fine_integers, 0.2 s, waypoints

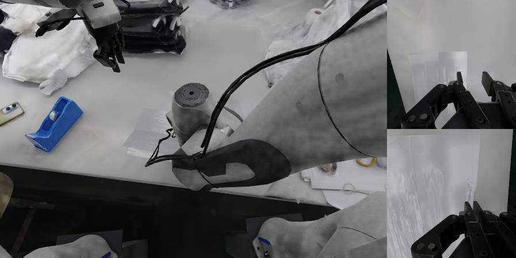R 291 -34 68, -2 -3 -100, -96 27 1, 9. L 538 185 272, -1 0 -100, 96 -27 -1, 36. Camera 71 2 695, 46 -7 -88, -8 -100 4
29147,-3374,6845,18753,-24774,168,877,53787,18474,27209,-25049,-18926,109,3643

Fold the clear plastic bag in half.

29484,-1448,3200,18955,-25040,-8,5,53770,18480,27214,-25043,-18920,97,3700
